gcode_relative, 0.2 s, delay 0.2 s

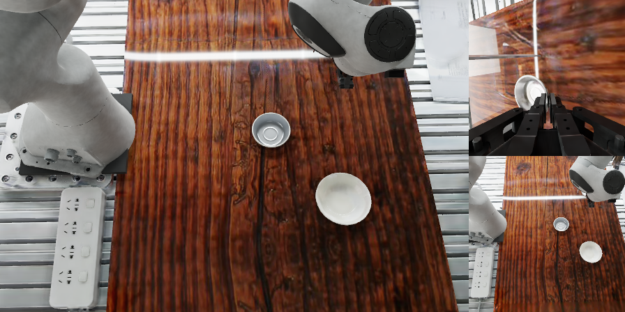R 484 142 51, 4 49 -87, -3 -87 -49, 5. Camera 271 -370 800, -1 37 -93, 100 -1 -1

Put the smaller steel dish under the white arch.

G91 G1 X0.2 Y2.9 Z-4.2 A0.1 B-0.1 C-0.1 S0.1
